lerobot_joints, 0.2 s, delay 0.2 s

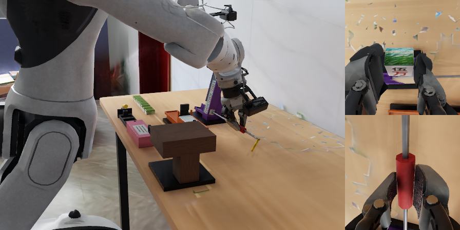R joints -21 -70 5 -70 127 32 -67, 499 -100 49, 25 -6 -97, -97 -3 -25, 18. L joints -44 -88 60 -100 -88 34 15, 543 108 255, 69 7 -72, -2 -99 -12, 32. Camera -75 -1043 442, 33 89 -31, 94 -34 0
{"right_j1.pos": -21.2, "right_j2.pos": -70.3, "right_j3.pos": 5.0, "right_j4.pos": -69.6, "right_j5.pos": 126.9, "right_j6.pos": 32.0, "right_j7.pos": -67.0, "right_grip.pos": 15, "left_j1.pos": -44.5, "left_j2.pos": -87.7, "left_j3.pos": 60.1, "left_j4.pos": -99.6, "left_j5.pos": -88.1, "left_j6.pos": 33.6, "left_j7.pos": 14.6, "left_grip.pos": 26}

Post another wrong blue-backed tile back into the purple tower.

{"right_j1.pos": -21.2, "right_j2.pos": -70.3, "right_j3.pos": 5.0, "right_j4.pos": -69.6, "right_j5.pos": 126.9, "right_j6.pos": 32.0, "right_j7.pos": -67.0, "right_grip.pos": 4, "left_j1.pos": -42.9, "left_j2.pos": -88.1, "left_j3.pos": 60.3, "left_j4.pos": -99.1, "left_j5.pos": -88.1, "left_j6.pos": 33.5, "left_j7.pos": 14.9, "left_grip.pos": 0}
